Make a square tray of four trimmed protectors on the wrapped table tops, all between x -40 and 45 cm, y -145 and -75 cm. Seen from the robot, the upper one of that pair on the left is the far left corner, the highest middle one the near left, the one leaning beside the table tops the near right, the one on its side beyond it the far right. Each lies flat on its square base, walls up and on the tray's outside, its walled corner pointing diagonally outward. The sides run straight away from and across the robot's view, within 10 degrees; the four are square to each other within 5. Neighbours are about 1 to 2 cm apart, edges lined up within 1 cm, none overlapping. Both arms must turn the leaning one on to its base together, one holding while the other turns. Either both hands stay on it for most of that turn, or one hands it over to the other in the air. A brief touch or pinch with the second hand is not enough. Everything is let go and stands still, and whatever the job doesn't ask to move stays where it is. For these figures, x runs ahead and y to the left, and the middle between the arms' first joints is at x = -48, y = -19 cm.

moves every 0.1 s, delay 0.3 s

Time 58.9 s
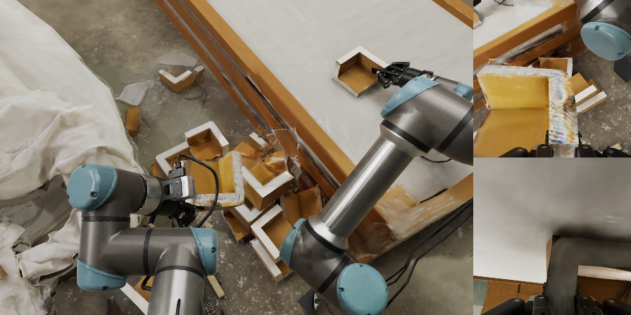C559 R627737486442536574424510436022 L480694333545585528512525404021

hold
R500499501500500500494
R500500500500500500510
R500500500500500500511
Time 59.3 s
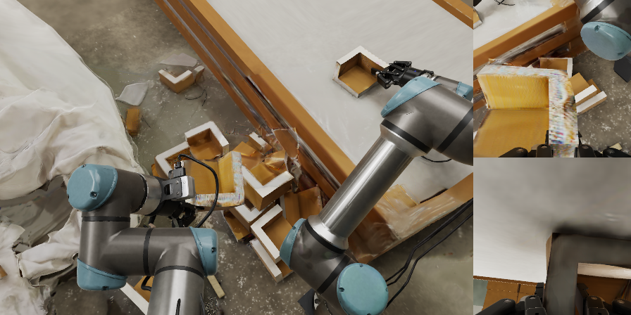C559 R628737486442536574424510436032 L480694333545585528512525404021

R499500500500500500525
R499500500500500500523
R503492495500500500523
R507484491500500500522
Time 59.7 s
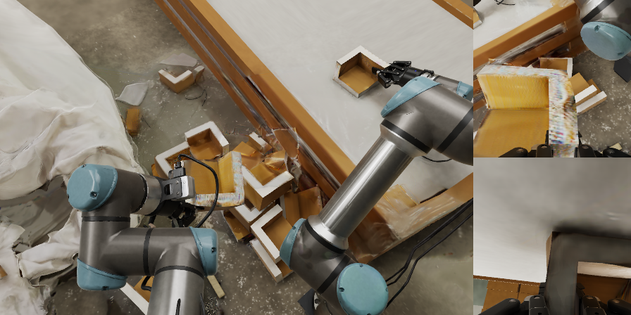C559 R628737486442536574424510436033 L480694333545585528512525404021

R512468482500500500510
R516455475500500500508
R505443468
R492436463
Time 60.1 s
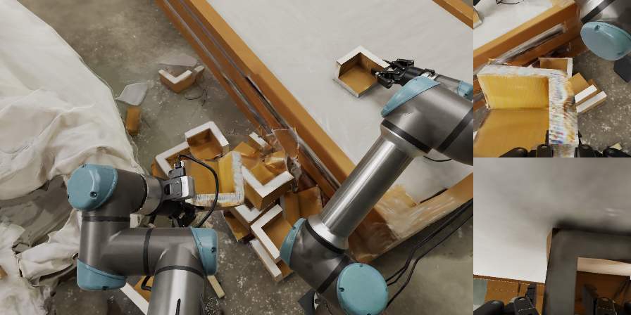C559 R628735486443536574424510436056 L480694333545585528512525404021

R478432459
R468430457
R473447466
R480464476
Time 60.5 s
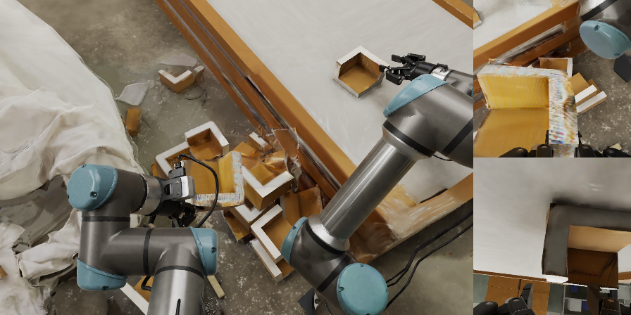C559 R629720478443536574424510436060 L480694333545585528512525404021

R488480486
R494491493
R497496496
R499499498
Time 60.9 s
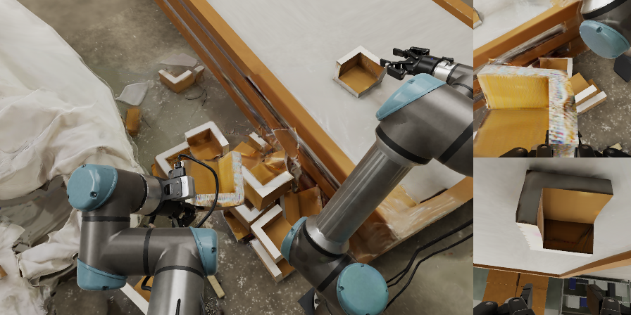C559 R624709471443536574424511436060 L480694333545585528512525404021

hold
R501502501
R501502501
R501502501
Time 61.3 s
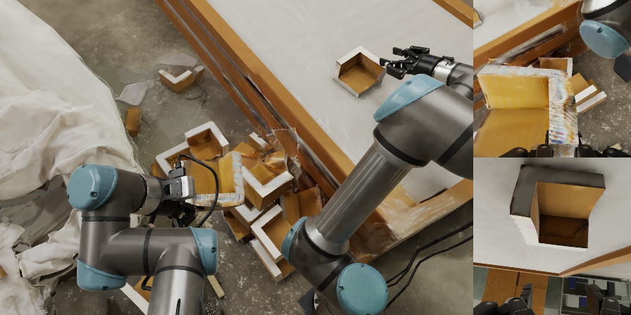C559 R622706469443536574424510436060 L480694333545585528512525404021

R501502501
R501502501
hold
hold
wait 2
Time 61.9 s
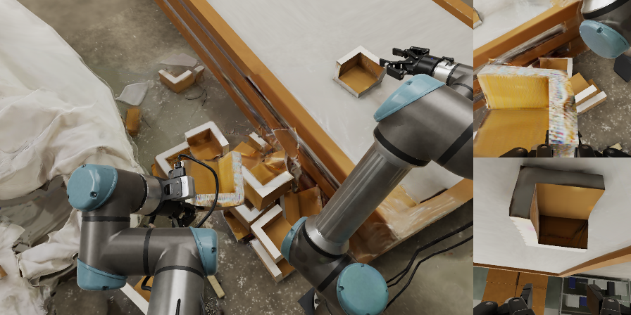C559 R622707469442536574424510436060 L480694333545585528512525404021

hold
R494496500499500501500
R479489498496500502500
R454477494491499504500
R423463486484498506500
R392452474478498508500
R407459476481498507500
R387454461477499508500
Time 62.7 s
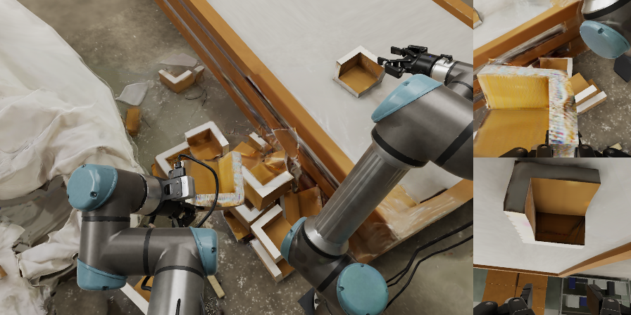C559 R618705469442537573424507435060 L480694333545585528512525404021

R368451443473500508500
R391461450477500506500
R372458428473501506500
R406471443479501504500
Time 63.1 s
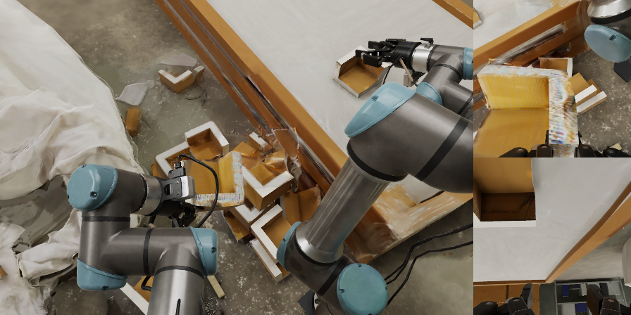C559 R591692462438546563425489435060 L480694333545585528512525404021

R387469418474502504500
R415479434480501502500
R396478406475502502500
R422485425481502501500
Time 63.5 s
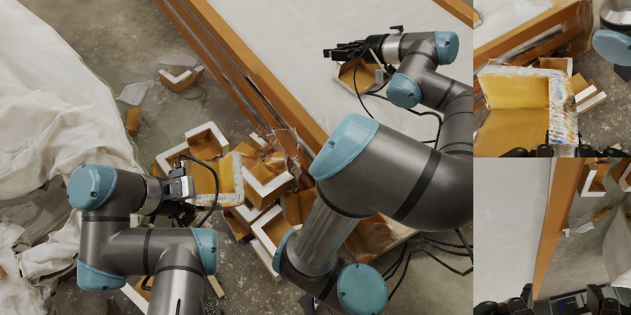C559 R567684449436554555426475438060 L480694333545585528512525404021

R407486396476503500500
R430491417482503500500
R420494389477504498500
R440498413483503498500
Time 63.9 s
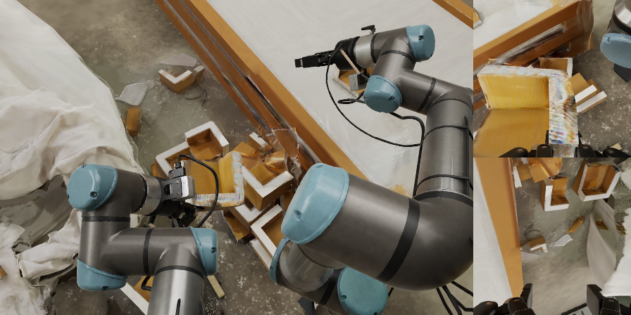C559 R542678427436563544425461446060 L480694333545585528512525404021

R434502388479505497500
R435508370477506496500
R449508392481505496500
R453514381480506495500
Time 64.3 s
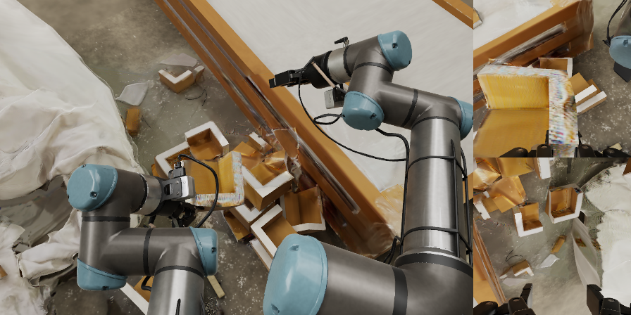C559 R526676407438570536423455454060 L480694333545585528512525404021

R462518381481506494500
R469521383482507493500
R477522394484506494500
R485519418488505495500
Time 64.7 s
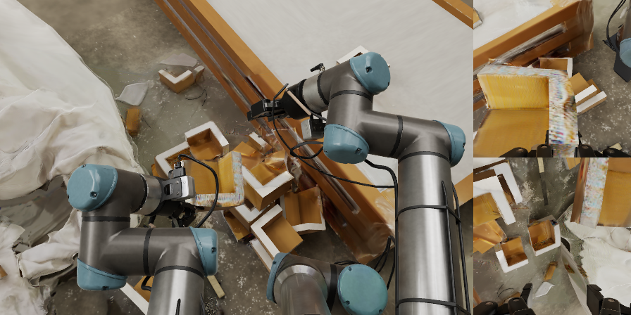C559 R512678376442578525419450467060 L480694333545585528512525404021

R491514445492503496500
R495509468496502498500
R498505483
R499503491
